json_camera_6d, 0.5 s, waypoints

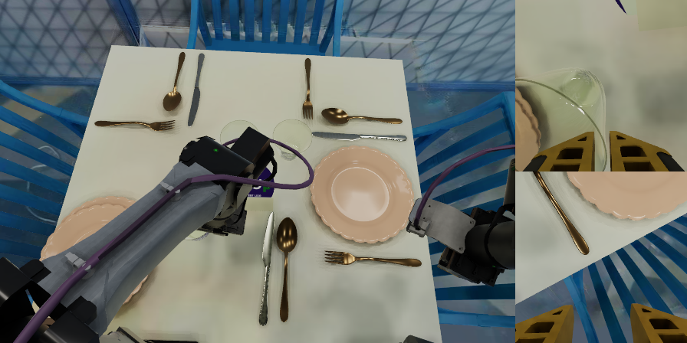R 316 121 531, 6 23 97, 48 -86 17, 34. L -86 94 613, -20 37 91, 97 22 13, 5. Camera 698, 0 -38 -92
{"right": {"position": [0.316, 0.121, 0.531], "rotation": [-0.878, -0.452, 0.158, 0.475, -0.863, 0.173], "gripper": 0.034}, "left": {"position": [-0.086, 0.094, 0.613], "rotation": [0.151, -0.903, 0.401, 0.967, 0.219, 0.129], "gripper": 0.005}}

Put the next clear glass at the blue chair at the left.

{"right": {"position": [0.315, 0.120, 0.531], "rotation": [-0.878, -0.451, 0.158, 0.474, -0.863, 0.173], "gripper": 0.034}, "left": {"position": [-0.086, 0.105, 0.633], "rotation": [0.151, -0.913, 0.380, 0.965, 0.219, 0.143], "gripper": 0.000}}
